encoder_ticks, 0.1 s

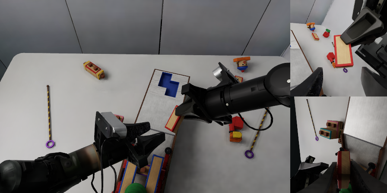R joints 22 74 -51 45 51 6, 234 -84 228, 20 67 -72, -5 -72 -69, 15. L joints -59 80 -18 1 -49 -36, 188 -8 210, 50 -85 -17, -66 -50 56, 50. Camera -35 5 665, 58 1 -81, 1 -100 0
2295,2887,1472,2561,2624,2116,15,1378,2960,1846,2063,1492,1642,50

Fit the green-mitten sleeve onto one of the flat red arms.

2303,2887,1471,2559,2611,2118,0,1383,2962,1852,2070,1468,1643,50
